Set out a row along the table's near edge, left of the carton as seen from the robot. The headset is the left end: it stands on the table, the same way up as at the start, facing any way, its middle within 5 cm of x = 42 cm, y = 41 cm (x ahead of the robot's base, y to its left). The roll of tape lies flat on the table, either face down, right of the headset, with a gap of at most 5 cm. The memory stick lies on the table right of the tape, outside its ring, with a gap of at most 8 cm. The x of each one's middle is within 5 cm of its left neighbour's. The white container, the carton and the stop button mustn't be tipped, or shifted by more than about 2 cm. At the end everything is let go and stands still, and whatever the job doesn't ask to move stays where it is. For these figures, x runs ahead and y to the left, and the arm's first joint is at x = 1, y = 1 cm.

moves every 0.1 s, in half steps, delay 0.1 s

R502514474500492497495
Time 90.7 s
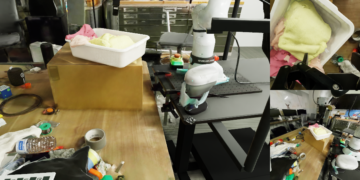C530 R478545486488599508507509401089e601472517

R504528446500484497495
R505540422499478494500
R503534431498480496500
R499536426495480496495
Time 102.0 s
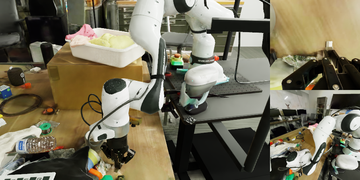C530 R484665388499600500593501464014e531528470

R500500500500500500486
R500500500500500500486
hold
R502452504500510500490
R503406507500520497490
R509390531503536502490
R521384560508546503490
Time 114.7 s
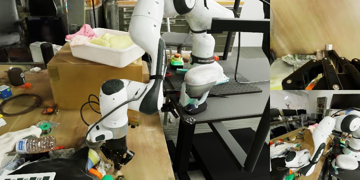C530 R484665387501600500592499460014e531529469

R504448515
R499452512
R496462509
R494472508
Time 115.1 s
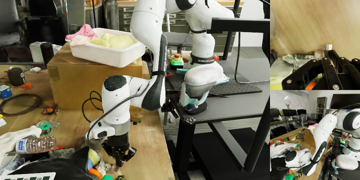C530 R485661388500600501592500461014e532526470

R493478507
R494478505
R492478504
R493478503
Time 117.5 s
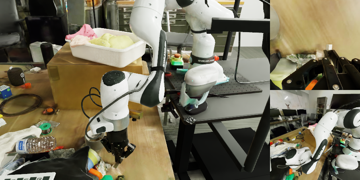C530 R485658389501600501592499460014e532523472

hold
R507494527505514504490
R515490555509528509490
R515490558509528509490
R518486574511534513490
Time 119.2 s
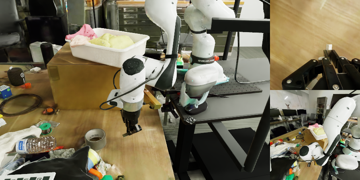C530 R494654425495597523550522416014e545503474

R517486569509538519490
R517492582510544517490
R518496592511546515490
R511496570509534511490
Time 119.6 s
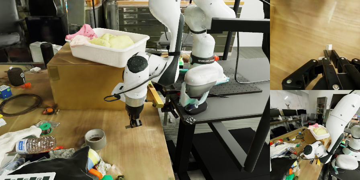C530 R497653436495596529530529409014e548500475

R508504565507532510490
R505510558507532507490
R505514555505532506490
R502512538504524505490
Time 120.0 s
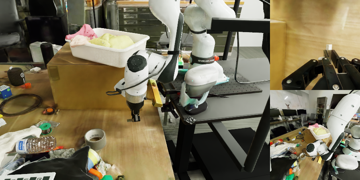C530 R499654447498594533513533407014e549498477

R500518524502514504490
R498524513500508503490
R497528510499506504490
R495532506
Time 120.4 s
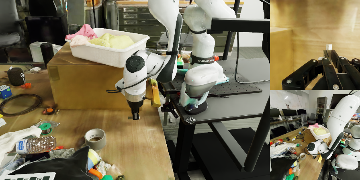C530 R500655452500593536506535407014e549498477

R493532503
R490534497
R489536495
R489532492
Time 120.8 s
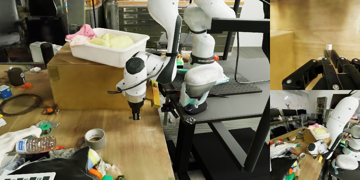C530 R500657454501593536504536407014e548499476

R487532491
R487532491
R485530489496498505514
R484526488496498505514
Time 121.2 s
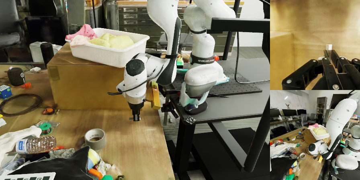C530 R501659455502593536504536407014e547500476

R484522488496498505514
R482520487496498505506
R482520487496498505500
R482520487496498505500
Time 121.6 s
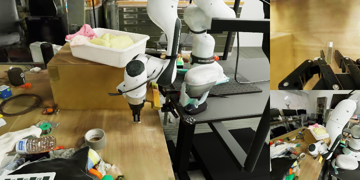C530 R501660455502593536504536407028e547500476

R482520487496498505500
R482520487496498505500
R484518488
R485514489
R490508493
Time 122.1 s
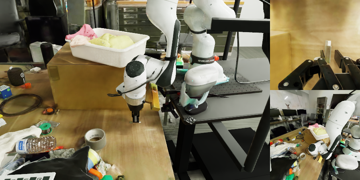C530 R500662454501594535504535406028e546502475

R494502495
R497498498
R497496498
R498494499
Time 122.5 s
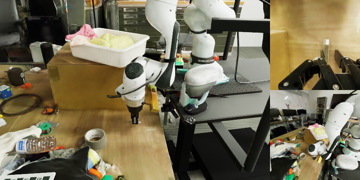C530 R499663453500594535503535406028e546503474

R498496499
R500496500
R499496502
R499496502
R499496502
R500496500
R500496500
R500496500
R500496500
R500496503
R500496503
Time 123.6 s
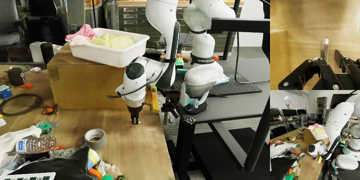C530 R499663453500594535504535406028e546503474

R500496503
R503452485
R505410466
R495378445
R490360431500498497500
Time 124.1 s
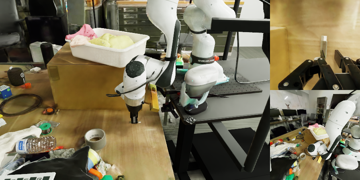C530 R497658451498594535504535406028e547501475

R483386431494484491500
R478418438490470483500
R468458445488460476500
R458484450486454472500
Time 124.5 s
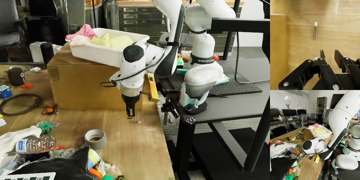C530 R492642439494595531512532406028e551494479

R445500446484452471506
R437510440484452471506
R435518433483452473506
R434522428483450473500
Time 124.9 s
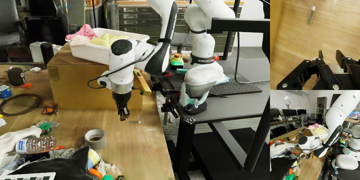C530 R484640432496597523537523410034e547497481

R438522428483452473500
R445520436484458474500
R452516443488464476500
R470512459490476480500
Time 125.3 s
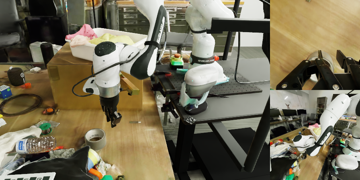C530 R474642423499599516558514420036e539503480

R478508462491480481500
R485506467491482481500
R485504469492482484500
R487504473492484484500
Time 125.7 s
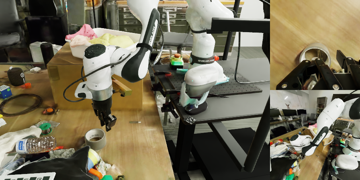C530 R469643419502599514566509426036e535508480

R489504477492486484500
R491502479492488484500
R491502479492488484500
R492502477492488484500
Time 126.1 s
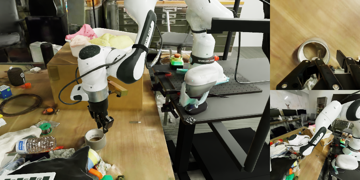C530 R466644416503599512571506430036e533511480

R497500480493490485500
R501500486494494488500
R505500489494496488500
R507498493495498489500
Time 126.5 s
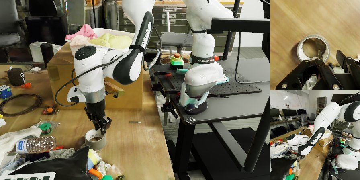C530 R465644415504599511573505432036e532513480

R507498493495498489500
R507496493495498489500
R507496493495498489500
R509498494495498489500
R509498494495498489500
R509498494495498489500
R509498494495498489500
R509498494495498489500
R506498495497498490500
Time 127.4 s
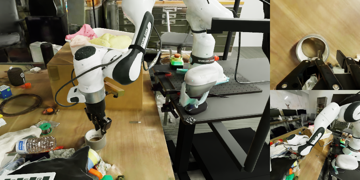C530 R465644414505599511574503432036e531514480

R502498497497498493500
hold
hold
hold
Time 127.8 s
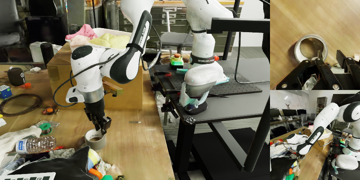C530 R465644414508599510574500433036e531514480

hold
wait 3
R497526498
R495546494
R494554491
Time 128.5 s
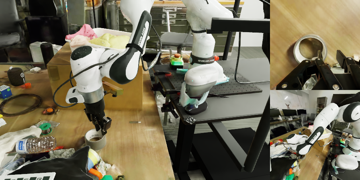C530 R466645414509599509574500433036e530515480

R493558490
R490554490
R488546489
R488538489498498506500
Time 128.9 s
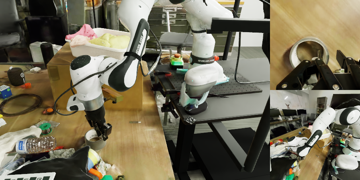C530 R466653414512599510574498433036e528520479

R488530489498498506500
R490526490497498508500
R489524492499498509500
R490522493499498509500
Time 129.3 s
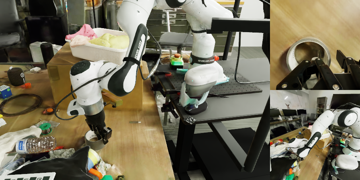C530 R466657414512599510574497432036e527524478

R492520494500498507500
R492518497499498509500
R491514496499498509464
R491510496499498509464
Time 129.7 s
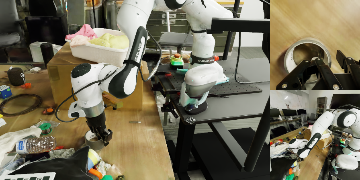C530 R467659414513599509574497432034e526525478

R491508499501498508468
R491506499501498508478
R491506499501498508487
R494508501501498508489
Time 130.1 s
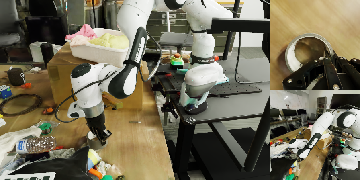C530 R466659413512599509574497432011e526525478

R494508501501498508490
R494508501501498508490
R494508501501498508490
R494508501501498508490
R494508501501498508490
R496508502501498506490
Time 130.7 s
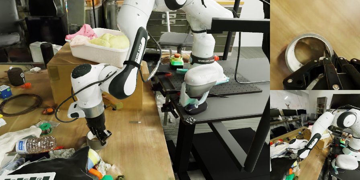C530 R466660413511599509574498433010e526525477

R499506504
R499506504
R499506504
R499506504
R499506504
R499504504
R499504504
R501506506
R501506506
R501506506
R501504506
R501504506
R501504506
R515464511
R528422516
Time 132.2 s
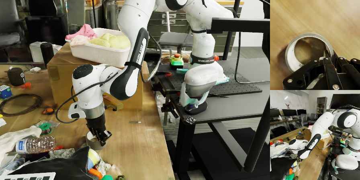C530 R466660412509599509575499434010e527524477

R556422525
R580426536
R603442542
R590456540
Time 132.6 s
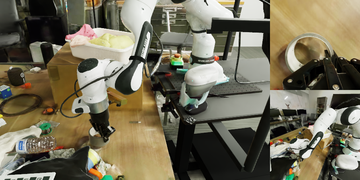C530 R470654414508599509575499434010e530518478

R593466542
R594470544
R602470544
R583470538
